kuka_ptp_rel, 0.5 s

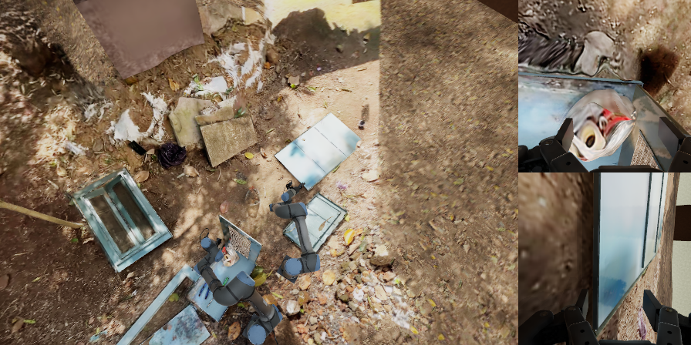R joints -138 -181 -65 21 40 -53, 264 -1052 52, -27 -85 -46, -15 -44 89, 60. L joints -105 -132 -88 -54 83 -20, 596 -80 262, -11 -10 -99, 9 -99 9, 87. Camera 129 15 2518, 22 -35 -91, -85 -53 0

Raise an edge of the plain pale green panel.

R: PTP_REL {A1 -0.85, A2 -1.04, A3 1.19, A4 0.54, A5 0.60, A6 -0.93}
R: GRIP(60.3)
L: GRIP(87.6)
